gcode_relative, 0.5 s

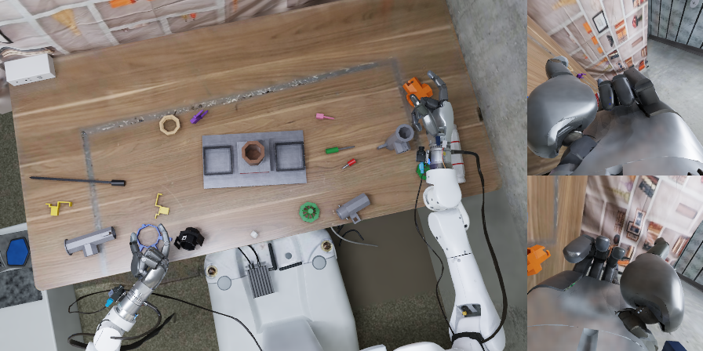R 610 -452 269, 79 59 14, -59 68 44, 96, tips -66 -105 238, -68 -224 234, -11 -127 172, 11 -127 167, 23 -134 139. L 401 331 149, 95 15 28, 8 -97 25, 68, tips -81 127 220, -83 211 220, -32 148 127, -13 151 125, 2 166 111. Camera 290 20 1384, 16 -3 -99, -21 -98 0

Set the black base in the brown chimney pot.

T2 G91 G1 X-39.6 Y-41.4 Z-32.1 A12.1 B0.8 C-16.1 S66.8
